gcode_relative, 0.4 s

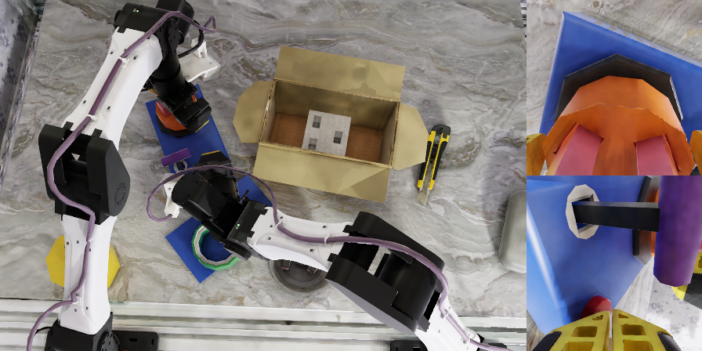R 346 124 72, 83 24 -50, 49 12 86, 0. L 449 199 88, -1 1 -100, -68 -73 1, 92. Camera -3 -5 935, 35 3 -94, 4 -100 -2

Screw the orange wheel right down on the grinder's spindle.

T1 G91 G1 X0.0 Y0.0 Z-0.4
T2 G91 G1 X-0.1 Y-0.7 Z-0.8 A0.8 B0.1 C42.6 S93.0
